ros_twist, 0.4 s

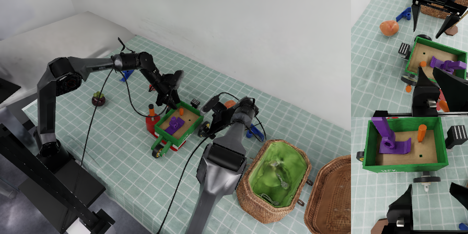R 441 -110 83, 1 49 -87, 100 -3 0, 89. L 420 44 133, 17 -55 -82, -96 -30 0, 30. Camera -67 -331 826, 49 38 -79, 61 -79 -1

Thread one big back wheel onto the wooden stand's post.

right_twist: {linear: {x: -0.005, y: 0.047, z: -0.073}, angular: {x: -0.02, y: -0.01, z: 0.02}}
right_gripper: {position: 0.090}
left_twist: {linear: {x: 0.015, y: -0.044, z: -0.069}, angular: {x: 0.00, y: 0.00, z: 0.00}}
left_gripper: {position: 0.029}
